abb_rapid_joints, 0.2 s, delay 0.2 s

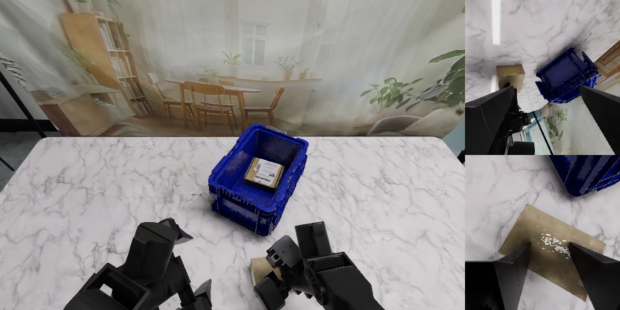R joints 12 85 45 -23 -12 -23, 316 -121 56, 39 30 -87, 61 -79 0, 50. L joints -26 66 51 -31 4 -140, 291 64 176, 58 -37 -72, 79 46 40, 86. Camera 87 -10 707, 69 1 -73, 2 -100 0
T_ROB_R: MoveAbsJ [11.9,84.7,44.9,-22.9,-12.3,-23.0], vmax, fine, tool0;
T_ROB_R: g_MoveTo 49.6;
T_ROB_L: MoveAbsJ [-26.1,66.2,50.6,-30.8,4.3,-140.1], vmax, fine, tool0;
T_ROB_L: g_MoveTo 86.0;

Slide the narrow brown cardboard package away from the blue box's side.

T_ROB_R: MoveAbsJ [14.7,83.3,43.9,-23.4,-11.4,-20.3], vmax, fine, tool0;
T_ROB_R: g_MoveTo 50.1;
T_ROB_L: MoveAbsJ [-29.2,73.3,56.5,-35.0,4.9,-139.8], vmax, fine, tool0;
T_ROB_L: g_MoveTo 85.8;
